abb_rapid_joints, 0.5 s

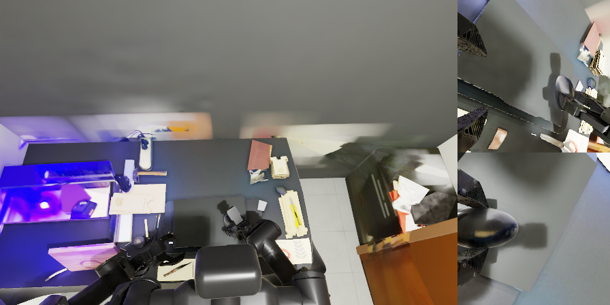R joints 2 -15 32 -117 -18 75 -9, 328 -36 77, 37 26 -89, 56 -83 -1, 54. L joints 38 69 -18 -114 25 -1 -12, 232 209 111, 38 -62 -68, -85 -52 0, 75. Camera 57 -10 1467, 43 -1 -90, -3 -100 0
T_ROB_R: MoveAbsJ [1.8,-14.5,32.4,-117.1,-18.4,75.4,-9.3], vmax, fine, tool0;
T_ROB_R: g_MoveTo 53.8;
T_ROB_L: MoveAbsJ [38.3,69.3,-17.9,-114.3,24.8,-0.7,-12.1], vmax, fine, tool0;
T_ROB_L: g_MoveTo 75.2;

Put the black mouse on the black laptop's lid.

T_ROB_R: MoveAbsJ [-5.2,-12.4,40.8,-105.8,-17.5,68.8,-8.3], vmax, fine, tool0;
T_ROB_R: g_MoveTo 42.3;
T_ROB_L: g_MoveTo 75.0;
